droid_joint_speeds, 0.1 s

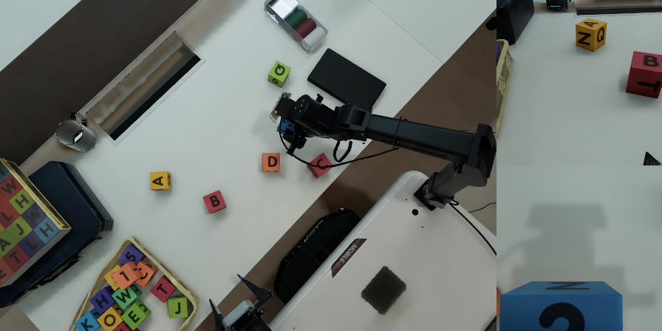R joints 24 103 83 -40 6 7, 423 -137 109, 47 12 -88, 26 -97 1, 42. L joints -1 3 1 -10 4 3, 241 288 111, 96 -8 -25, -8 -100 -2, 88. Camera 321 131 1059, 11 -11 -99, -71 -70 0

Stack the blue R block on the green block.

[-0.34, 0.22, 0.31, -0.07, -0.14, -0.21, 1.00, 0.00, 0.00, 0.00, 0.00, 0.00, 0.00, 0.00]
